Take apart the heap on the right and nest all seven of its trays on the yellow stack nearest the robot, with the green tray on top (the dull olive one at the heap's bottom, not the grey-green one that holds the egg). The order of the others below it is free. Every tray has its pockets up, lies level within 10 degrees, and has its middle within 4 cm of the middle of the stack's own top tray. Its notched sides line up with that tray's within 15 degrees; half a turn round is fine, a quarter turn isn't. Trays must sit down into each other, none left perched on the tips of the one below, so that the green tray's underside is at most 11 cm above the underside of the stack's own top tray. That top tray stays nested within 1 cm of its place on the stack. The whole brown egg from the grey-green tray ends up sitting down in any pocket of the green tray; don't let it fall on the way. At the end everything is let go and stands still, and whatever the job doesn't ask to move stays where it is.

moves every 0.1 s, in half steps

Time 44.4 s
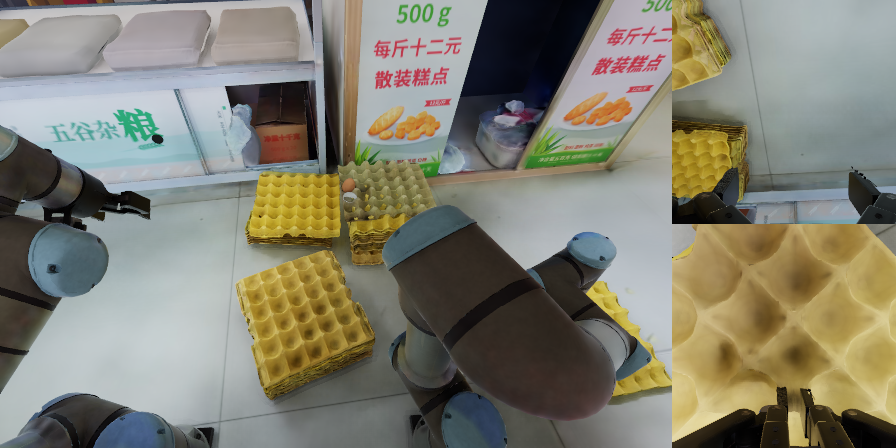C548 R639704348518598503406516532013 L393624366499588547400501495088

R491420491
R459396492
R431392491500500502490
R396396498500498504490
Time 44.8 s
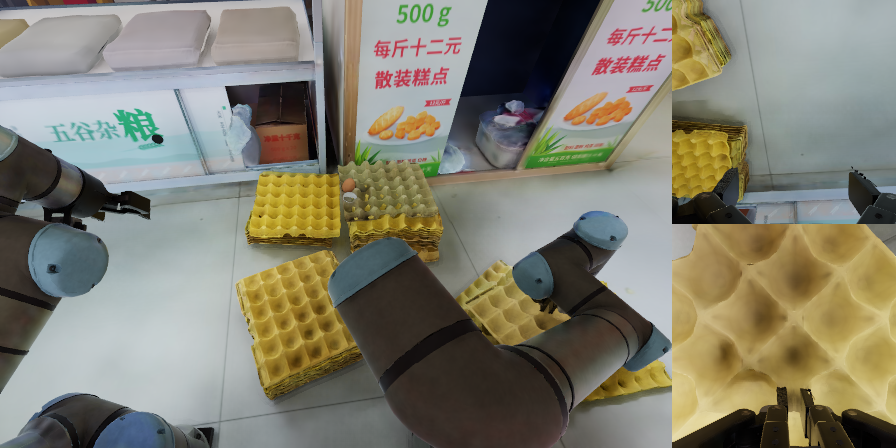C548 R630686347517599503406515532013 L393624366499588547400501495088

R385406505499496506490
R371430528499488508490
R367448544497480508490
R364472561497468510490
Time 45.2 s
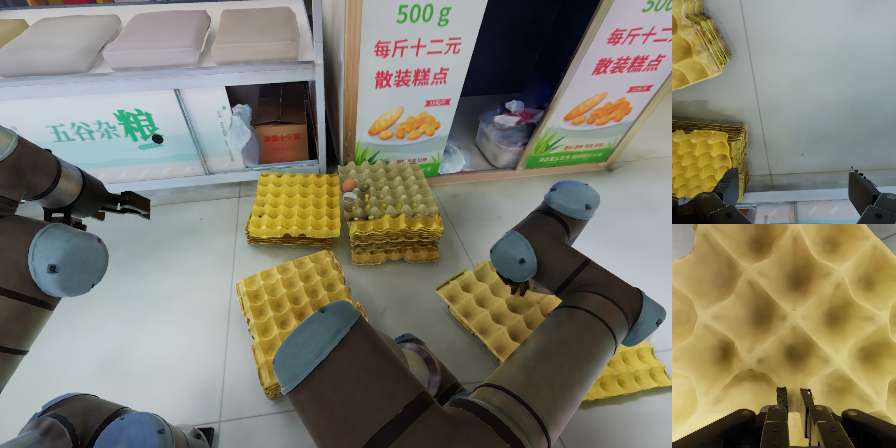C548 R607674352511599503403510523013 L393624366499588547400501495088

R365482568497460508490
R365494568497452508490
R362498561495448508490
R357500547493446507490
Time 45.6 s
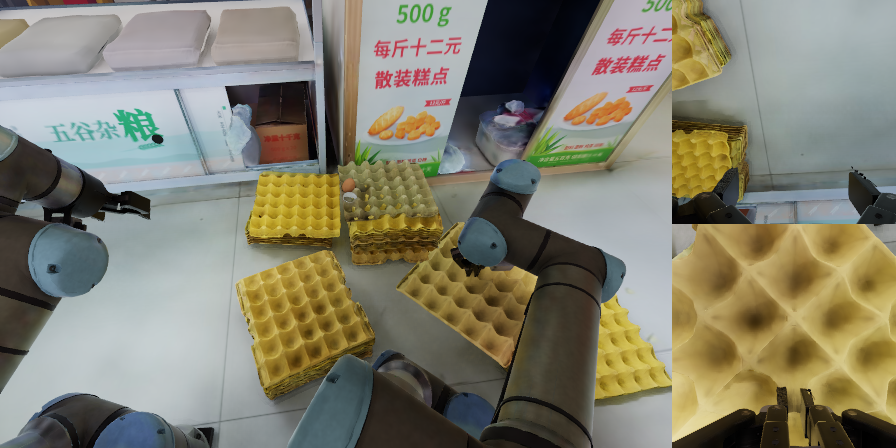C548 R582672364505600503400506493013 L393624366499588547400501495088

R352500536493444507490
R350500518495444506490
R349500508495444506490
R348500494498446502490
